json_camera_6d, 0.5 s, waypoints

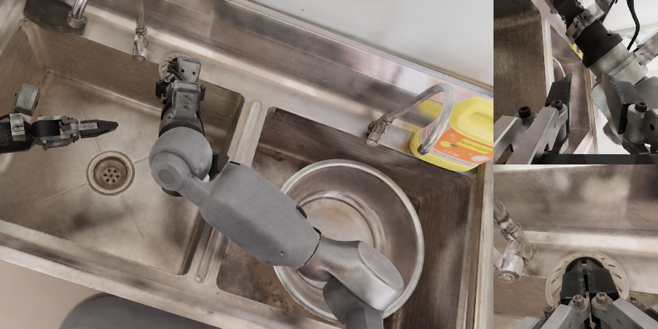R -138 -208 907, -12 -67 73, 97 6 22, 6. L -233 -64 754, 91 -14 40, 38 -12 -92, 27. Camera 863, 19 -29 -94
{"right": {"position": [-0.138, -0.208, 0.907], "rotation": [0.192, -0.738, -0.647, 0.974, 0.061, 0.219], "gripper": 0.006}, "left": {"position": [-0.233, -0.064, 0.754], "rotation": [-0.173, -0.983, 0.054, 0.382, -0.118, -0.917], "gripper": 0.027}}

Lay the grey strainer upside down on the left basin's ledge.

{"right": {"position": [-0.141, -0.217, 0.913], "rotation": [0.172, -0.735, -0.656, 0.981, 0.065, 0.185], "gripper": 0.000}, "left": {"position": [-0.233, -0.064, 0.754], "rotation": [-0.173, -0.983, 0.055, 0.382, -0.118, -0.917], "gripper": 0.028}}
